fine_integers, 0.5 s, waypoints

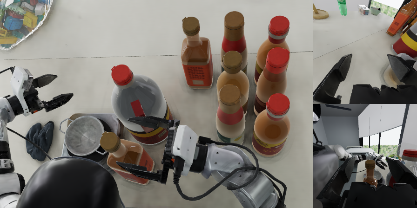R 167 3 265, 9 97 23, 100 -9 -1, 72. L 351 262 84, 65 -65 -41, -63 -75 19, 82. Camera 8 -181 840, 37 23 -90, 13 -97 -19
16661,299,26493,-10983,-9864,-13754,7185,35080,26184,8358,21767,-6495,12985,8180

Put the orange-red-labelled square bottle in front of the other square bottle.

17525,5125,21625,-11168,-8906,-15016,6446,35079,26187,8364,21765,-6492,12986,8180
